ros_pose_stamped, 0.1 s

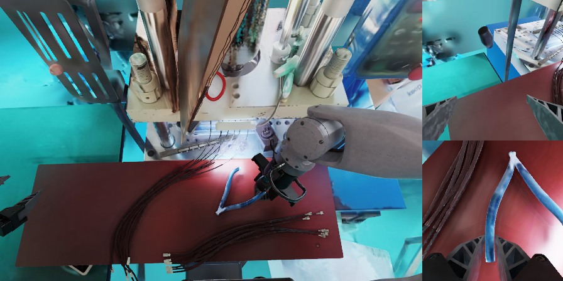R 255 -119 26, -23 33 -91, 83 55 -1, 11. L 252 394 167, 73 -31 -60, -39 -92 1, 83. Camera 96 10 692, 43 -1 -90, -3 -100 0
right_pose: {position: {x: 0.2548, y: -0.1185, z: 0.0262}, orientation: {x: -0.464, y: -0.861, z: -0.092, w: 0.185}}
right_gripper: {position: 0.0110}
left_pose: {position: {x: 0.2519, y: 0.3944, z: 0.1674}, orientation: {x: 0.879, y: -0.174, z: 0.435, w: 0.091}}
left_gripper: {position: 0.0826}

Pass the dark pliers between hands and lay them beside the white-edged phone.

right_pose: {position: {x: 0.2568, y: -0.1172, z: 0.0523}, orientation: {x: -0.463, y: -0.862, z: -0.098, w: 0.183}}
right_gripper: {position: 0.0000}
